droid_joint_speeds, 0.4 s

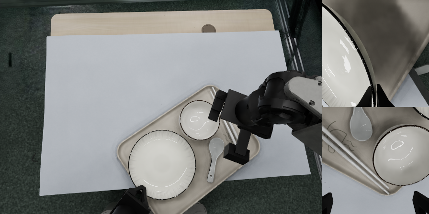R joints -65 -57 85 111 21 10 79, 486 -191 158, 0 0 -100, 41 91 0, 88. L joints 5 48 -57 -129 -62 24 52, 324 35 68, 44 -38 -81, -62 53 -59, 5. Camera 411 21 671, 22 -8 -97, -6 -100 7

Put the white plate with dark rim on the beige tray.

[0.00, 0.00, 0.00, 0.00, 0.00, 0.00, 0.00, 0.00, -0.08, -0.05, 0.00, 0.08, -0.06, -0.04, -0.06, 1.00]
